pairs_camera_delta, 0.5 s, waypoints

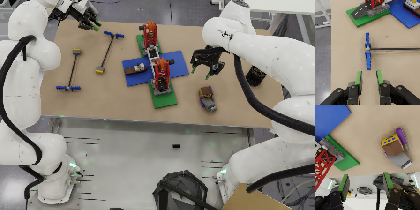R 191 -137 1094, -29 63 72, 91 41 1, 60. L -318 -417 1306, 73 46 51, -24 87 -43, 27. Camera 1051, 2 -44 -90

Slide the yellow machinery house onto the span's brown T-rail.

R: position x=+45 y=+47 z=+40 rotation rx=+17.7 ry=-3.1 rz=-30.8 | L: position x=+0 y=+0 z=+0 rotation rx=+0.0 ry=+0.0 rz=-0.1 grip=+1
